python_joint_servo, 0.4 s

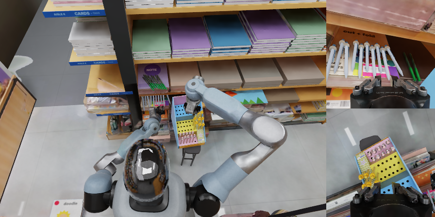R joints -101 -51 80 100 17 25 -72, 484 -195 294, 17 -5 -98, 30 95 0, 25. L joints 25 -78 16 -89 -66 24 -53, 673 -11 90, 84 -15 -52, -2 -97 25, 21. Camera -141 -49 1286, 55 2 -83, 4 -100 0
right.servo_j([-1.755, -0.886, 1.402, 1.748, 0.298, 0.428, -1.255])
right.gripper.move(0.025)
left.servo_j([0.429, -1.368, 0.275, -1.550, -1.155, 0.423, -0.918])
left.gripper.move(0.021)

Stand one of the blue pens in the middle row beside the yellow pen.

left.servo_j([0.301, -1.444, 0.374, -1.332, -1.167, 0.363, -0.934])
